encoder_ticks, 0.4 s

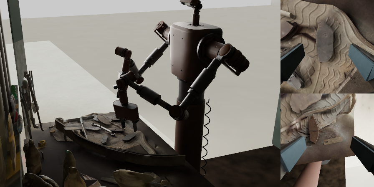R joints 133 -83 -117 -105 23 129 42, 395 -216 133, 21 -2 -98, -11 -99 0, 75. L joints -128 -92 145 -83 -46 105 81, 437 100 75, -20 -15 -97, -59 80 0, 72. Camera 956 1670 880, -33 -88 -34, -94 35 0
3563,1099,717,851,2313,3519,2521,75,591,1000,3694,1098,1528,3242,2968,72

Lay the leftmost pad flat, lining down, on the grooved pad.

3563,1099,717,851,2313,3519,2521,75,626,990,3718,1156,1564,3175,2996,62
